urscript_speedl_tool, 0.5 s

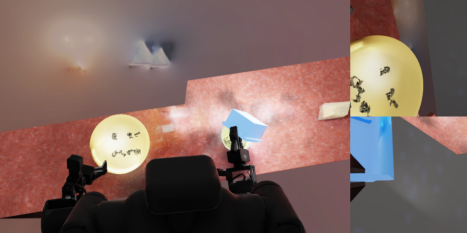R 223 1072 309, -7 -4 100, -60 -80 -7, 12. L -335 1164 226, 18 60 78, 98 -1 -21, 107. Camera 1280, 0 95 32, 100 1 0

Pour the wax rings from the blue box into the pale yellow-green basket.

speedl(in_tool([-0.048, 0.008, 0.048, 0.31, 0.21, 0.29]), a=5) # right
rq_move(255) # right
speedl(in_tool([0.000, 0.000, 0.000, 0.00, 0.00, 0.00]), a=5) # left
rq_move(0) # left
